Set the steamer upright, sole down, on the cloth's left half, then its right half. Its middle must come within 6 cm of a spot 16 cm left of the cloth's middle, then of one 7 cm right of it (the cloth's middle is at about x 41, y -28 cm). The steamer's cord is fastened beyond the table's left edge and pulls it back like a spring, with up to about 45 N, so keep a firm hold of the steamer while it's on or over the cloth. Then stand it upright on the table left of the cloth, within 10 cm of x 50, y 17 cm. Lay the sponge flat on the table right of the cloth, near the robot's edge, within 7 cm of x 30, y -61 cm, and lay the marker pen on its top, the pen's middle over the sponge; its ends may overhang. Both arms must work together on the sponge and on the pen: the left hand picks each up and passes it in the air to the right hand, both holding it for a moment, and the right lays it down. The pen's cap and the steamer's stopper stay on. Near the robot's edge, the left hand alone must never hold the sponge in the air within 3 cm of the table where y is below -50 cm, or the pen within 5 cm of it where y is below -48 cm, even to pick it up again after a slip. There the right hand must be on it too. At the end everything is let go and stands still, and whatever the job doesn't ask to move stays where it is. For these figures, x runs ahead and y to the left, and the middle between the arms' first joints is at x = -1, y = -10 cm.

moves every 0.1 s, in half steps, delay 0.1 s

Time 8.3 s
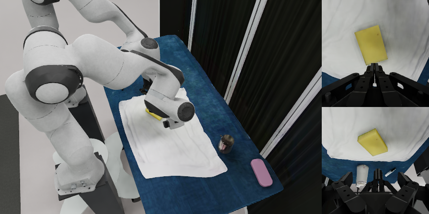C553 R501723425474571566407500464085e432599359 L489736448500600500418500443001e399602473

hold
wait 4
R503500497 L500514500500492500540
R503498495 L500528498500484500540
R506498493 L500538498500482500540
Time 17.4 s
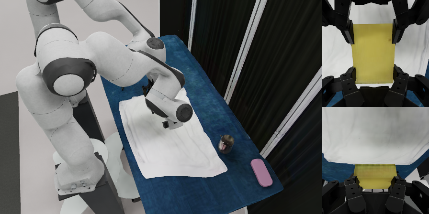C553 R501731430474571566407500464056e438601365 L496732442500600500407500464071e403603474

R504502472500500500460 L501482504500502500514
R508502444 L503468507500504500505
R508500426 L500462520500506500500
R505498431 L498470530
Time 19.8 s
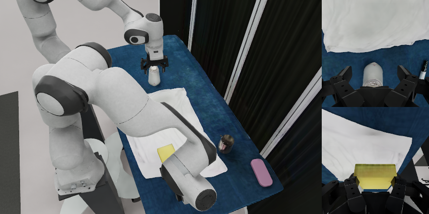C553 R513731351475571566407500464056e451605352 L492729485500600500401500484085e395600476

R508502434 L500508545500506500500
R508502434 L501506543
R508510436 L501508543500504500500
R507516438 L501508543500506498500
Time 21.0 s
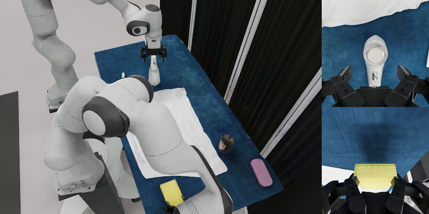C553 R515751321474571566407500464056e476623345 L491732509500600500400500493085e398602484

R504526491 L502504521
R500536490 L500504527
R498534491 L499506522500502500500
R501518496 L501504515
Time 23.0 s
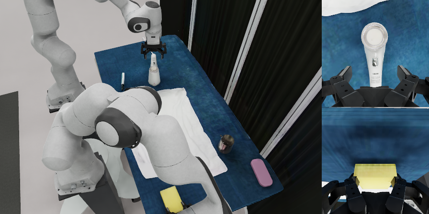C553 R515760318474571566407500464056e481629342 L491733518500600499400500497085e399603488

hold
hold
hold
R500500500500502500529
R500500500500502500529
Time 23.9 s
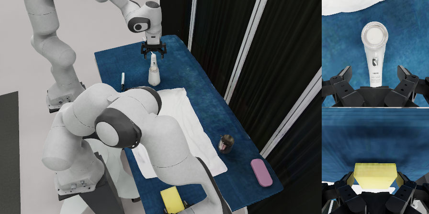C553 R516760318475570566407501464085e479627342 L491733518500600499400500497085e399603488

R500420500
R498424502500504502500
R496436511
R497436516498504500500
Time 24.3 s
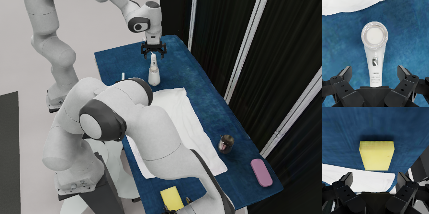C553 R517744319476570567406500466085e471619343 L491733518500600499400500497085e399603488

R494438529
R492440539500504500500
R489458553500504502500
R489470559498504502500
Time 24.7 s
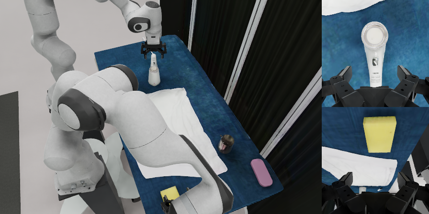C553 R516731326479570568405501469085e461611346 L491733518500600499400500497085e399603488

R486484565498504502500
R487490569498504500500
R488500567
R487502569498504500500
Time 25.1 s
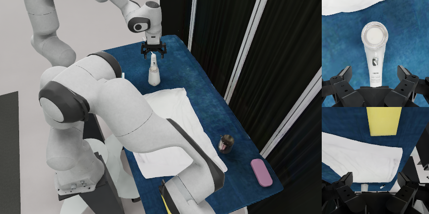C553 R514729340480570568404500471085e452606348 L491733518500600499400500497085e399603488

R487504569500506500500
R487502569
R487502569500504500500
R489502569
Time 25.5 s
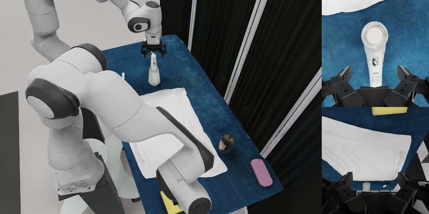C553 R512729355482570569403500474085e445603350 L491733518500600499400500497085e399603488

R489502569498504500500
R489502569
R487502571498504500500
R487504569500506500500
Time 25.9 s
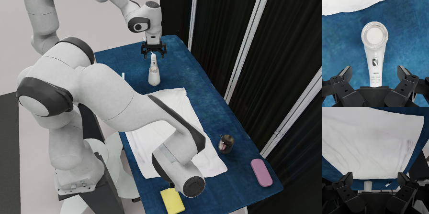C553 R510729369483570569403500476085e439601351 L491733518500600499400500497085e399603488

R488504567
R489502569
R489502569498504500500
R489502569
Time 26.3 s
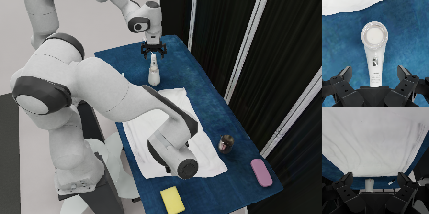C553 R508730384484570569402500478085e435600353 L491733518500600499400500497085e399603488

R486502566500504500500
R487500569500504500500
R489504569498504500500
R487502569498504500500
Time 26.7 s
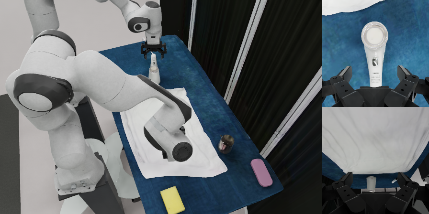C553 R506730398486570570402500480085e433599355 L491733518500600499400500497085e399603488

R488502567500504500500
R488502567500506500500
R488502567
R487502569498504498500
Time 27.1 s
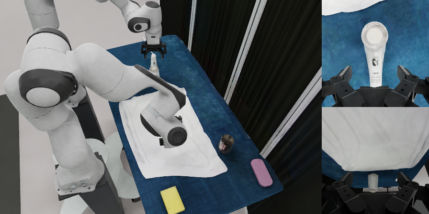C553 R504730413488570570401500483085e432599358 L491733518500600499400500497085e399603488

R490502567
R488504565500504500500
R488504565
R492504566498504500500
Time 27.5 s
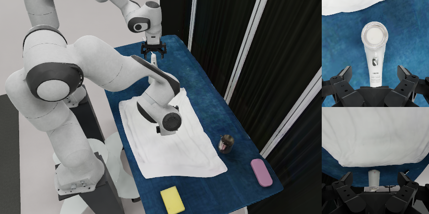C553 R501730427489570571401500485085e432599362 L491733518500600499400500497085e399603488

R492504568
R489504569498504500500
R490504567500506500500
R492504566
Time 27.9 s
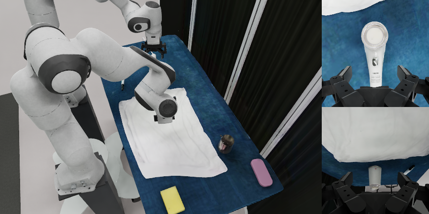C553 R499730442492570571401500488085e434600367 L491733518500600499400500497085e399603488

R490504565498504500500
R492504566
R492504566498504500500
R492504566
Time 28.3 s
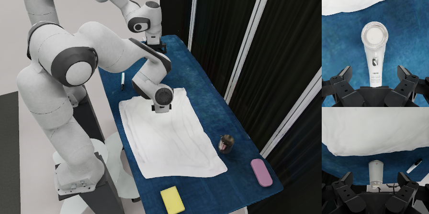C553 R497731457493570571401500490085e436602373 L491733518500600499400500497085e399603488

R492504566500504500500
R490504567500506500500
R492504566
R490504565
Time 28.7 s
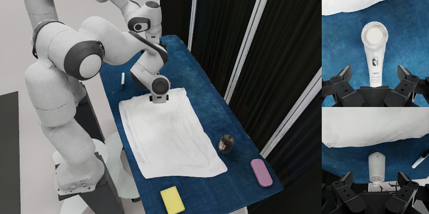C553 R495731471495570571400500492085e438604380 L491733518500600499400500497085e399603488

R493502568498504500500
R492504566
R491504561498504500500
R493504550
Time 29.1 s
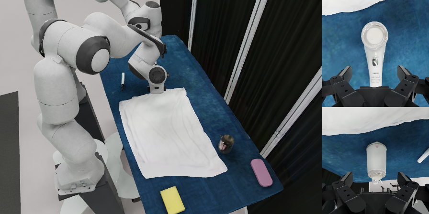C553 R493731485496570571400500494085e440607386 L491733518500600499400500497085e399603488

R498502536500504500500
R498502518
R499502516
R496502518
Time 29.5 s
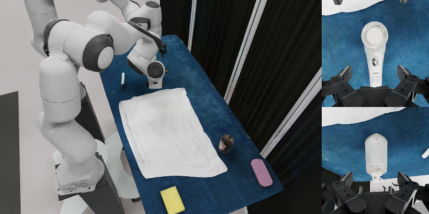C553 R492732491497570571400500496085e442609390 L491733518500600499400500497085e399603488

R497502522
R497502516
R499500512
R497502512498502500500
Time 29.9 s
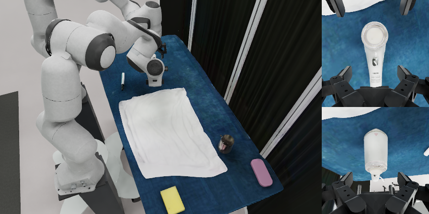C553 R492731495497570571400500496085e442610392 L491733518500600499400500497085e399603488

R497504514
R497502514
R499500506
hold
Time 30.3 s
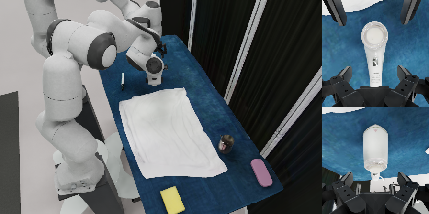C553 R491732498497570571400500497085e442611393 L491733518500600499400500497085e399603488

hold
hold
hold
hold
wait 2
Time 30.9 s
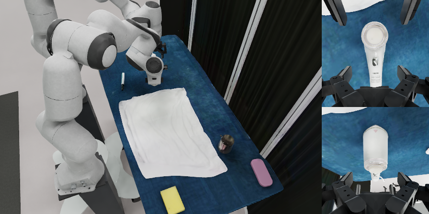C553 R491732498497571571400500497085e443612394 L491733518500600499400500497085e400604489

hold
R500522508 L500522500
R500544518 L498544498
R501554523 L500556498
R504542521 L502542500
R503526515 L502526502
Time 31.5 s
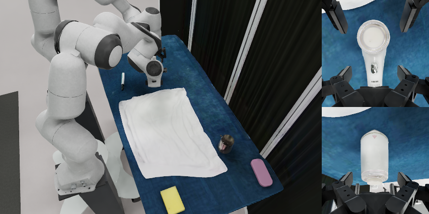C553 R491741501497571570400499496085e446615399 L490743518500600499400500497085e403606493

R502514511 L502512500
R502516509 L502514498
R504514509 L502516500
R502518509 L502518500
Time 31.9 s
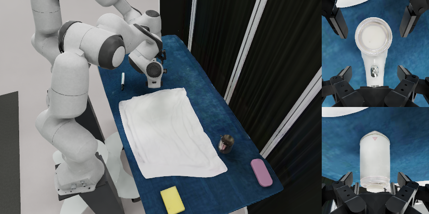C553 R491744502497571571400499497085e447618401 L490746518500600499400500497085e405607495

R502518509 L502516500
R502514509 L502512500
R503514507 L502512500
R503516507 L502514500
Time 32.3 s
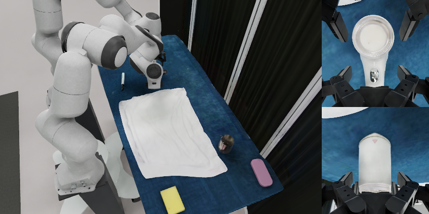C553 R491747503497571570400499496085e448620403 L490749518500600499400500497085e406608497

R503510505 L502510500
R503504505
hold
hold
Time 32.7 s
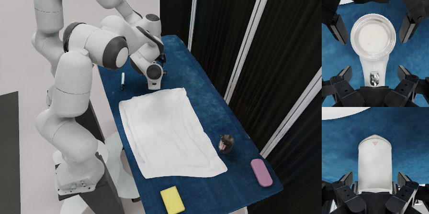C553 R491748504497571571400500497085e449621404 L490750518500600499400500497085e407609497

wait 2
R502500500500500498460 L500500500500498500460
R502500500500500498460 L500498500500498500460
R500500500500500500460 L500498500500500500460
R500500502500500500460 L500498500500500500460
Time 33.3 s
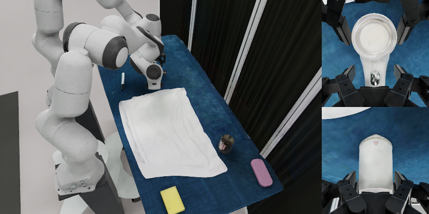C553 R491748504498571571400500497064e449621404 L491750518500600500400500496064e407609497

R500500502500500500460 L498498500500500500460
R500500500500500500460 L498498500500500500460
R500500500500500500460 L500498500500500500460
R500498500500500500460 L500498500500500500460
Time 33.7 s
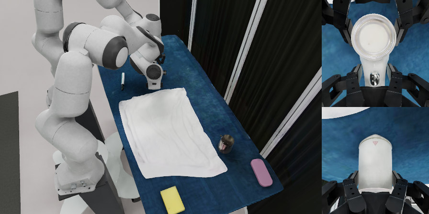C553 R491748504498571571400500497060e448620404 L491750518500600500400500496047e407608497

R501472494494494499490 L500474492494496499460
R505446487488490499490 L501450486490492498490
R504424482486490499490 L500430482486490499490
R502426482488490499490 L498432479486490499490
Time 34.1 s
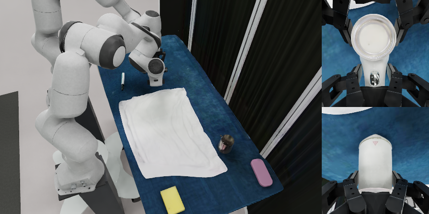C553 R492739502495575566400501492060e446616400 L491742516501600494400500491047e404606494

R505436478486488499490 L499442475484488499490
R505436477484488499490 L500444473484488497490
R506434473482488498490 L501440467482488496490
R505436468482488498490 L502442464482488498490
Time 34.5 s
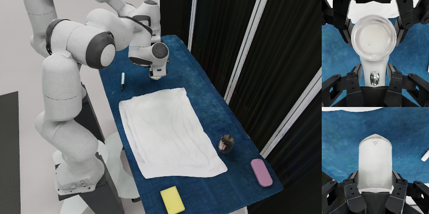C553 R493726498491582557402502482060e440609392 L491730511504598483402501482047e397602486

R508442461484490501490 L503448456484490499490
R510446455488492499490 L506450452488492497490
R507456446494496499490 L508458444494496499490
R507464438500500500490 L509464439
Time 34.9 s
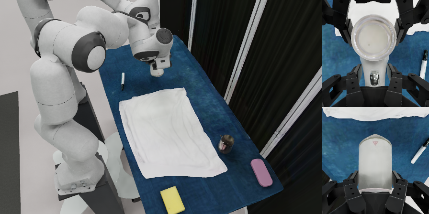C553 R495715490489586549403501476060e436605383 L492720503506597476403500476047e393600479

R508480432 L510478433502502500490
R511486429502500500490 L511486429
R509496428 L511496429
R509502428502500500490 L511500429500502498490
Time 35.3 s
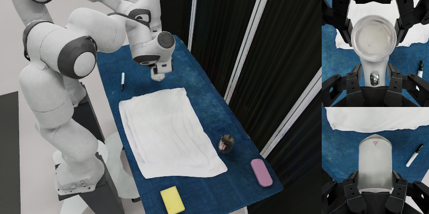C553 R496713478488586550403500477059e433601375 L493718491505597478403499477047e391600474

R513508423 L514506423
R513510421504500501490 L513508421
R510518426506500501490 L511514429504502501490
R508524434508500502490 L510520435508502502490
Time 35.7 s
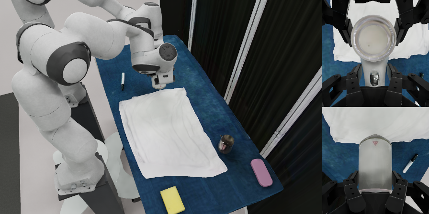C553 R498716464488584553403500477059e431600370 L495721477505598479403500477047e392600472

R510530437510500502490 L510526437510500502490
R508532436512500503490 L510526437510500500490
R507534438512500503490 L509528439510500500490
R509536441510500502490 L509530441508500500490
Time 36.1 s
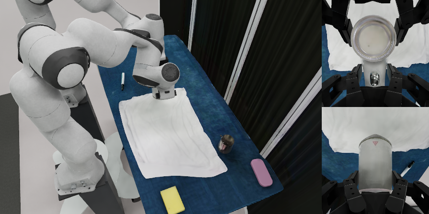C553 R499723452487580559403500477059e432600368 L496727465503599487403500477047e396601474

R508540442510500502490 L508534442508500502490
R508542442510500502490 L510536443508502502490
R511542441512500503490 L511536441510502500490
R511542441512500501490 L510536443510500500490
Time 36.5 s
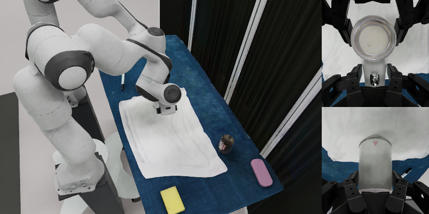C553 R499732442485575564403500477059e436601369 L496735455500600494403499477047e403603477

R509542447510500500490 L509536449510500500490
R508538455506502499490 L510532455
R508530463504500499490 L508526463502502498490
R508526473 L506522473
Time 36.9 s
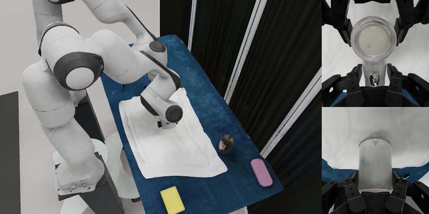C553 R500740435484571569403500477059e442603371 L497742449499600500403499478047e411607479

R507524479 L507520479
R507522485 L507520485
R505518485 L505516485
R505516485 L503512484
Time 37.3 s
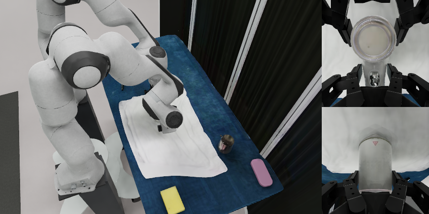C553 R500745434484571569403500477059e445604374 L497747447499600501403500477047e414609480

R506514483 L503510484
R505512485 L505510485
R505510485 L505508485
R505508487 L505506487
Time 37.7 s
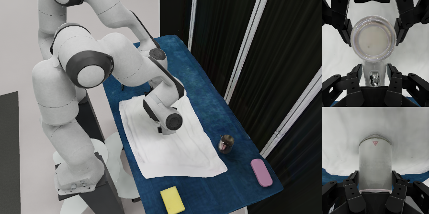C553 R500747434484570569403500477059e447605375 L497749447499600501403500477047e416610481

R505510487 L505508487
R505508487 L505506487
R505506487 L503504484
R505504487 L503502486
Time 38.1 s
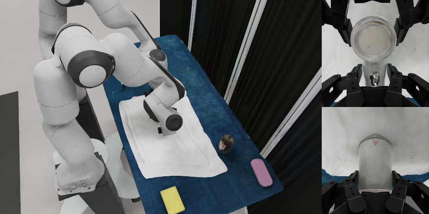C553 R500747434484570569403500477059e447605375 L497750447499600501403500477047e416610481

R505504487 L503502486
R505504487 L503502486
R505504487 L503502486
R505504487 L503502484
R505504487 L503502486
R505504487 L503502486
R505504487 L503502484
R505504487 L503502484
R503504486 L503502486
R503504486 L503502486
R507480477 L507478477
R511456468 L509454467
R515448448 L515446448
R518460434 L518458434
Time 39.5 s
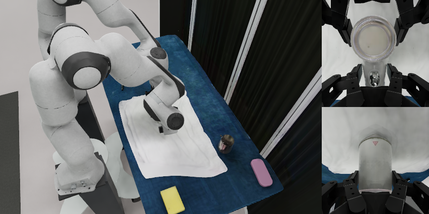C553 R502740431484570569403501477059e444604371 L499743444500600501403501477047e415609479

R522484425 L520482425
R525492423 L525490423
R527496424 L527492424
R527496424 L527494424
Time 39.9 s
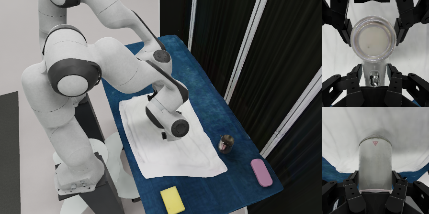C553 R506738418484570569403500477059e442602366 L503740432499600501403500478047e418611476

R529498422 L527496422
R529500422 L527496422
R529500420 L529496420
R529498420 L527496420
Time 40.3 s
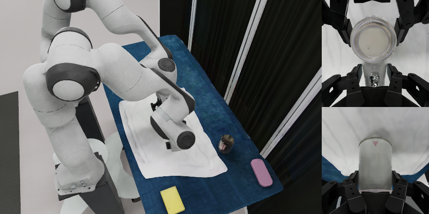C553 R510738406484570569403500477059e445603363 L508741420499600502403500478047e424615473

R530498418 L527496420
R530498418 L528496418
R530500417 L528496418
R530500417 L528498416
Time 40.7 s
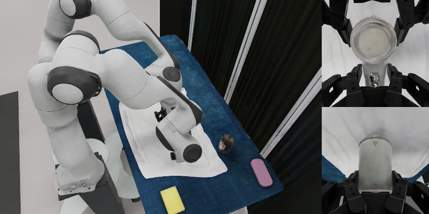C553 R515738394484570569403500477059e448604362 L512741408499600502403500477047e430620469

R530506418 L528504418
R527510424 L527508424
R521508439 L519506441
R516514454 L514512456494500499490
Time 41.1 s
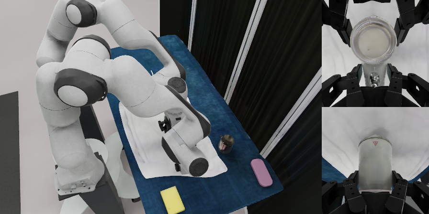C553 R518741385483570570403500477059e454606362 L516744398499600503403499477047e435626464

R512518464 L510516463495500497490
R512524464 L510520463495500497490
R512518462 L510516463493502496490
R512510464 L510508463493502496490
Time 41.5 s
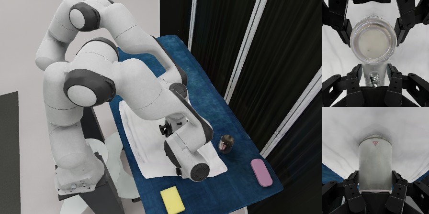C553 R519746383483570570403500477059e458608363 L516748397498600504403499477047e437628462

R510504465 L510502465493502496490
R510504465 L507502467493500496490
R509506467 L507504467491500496490
R509508467 L507508467491502496490
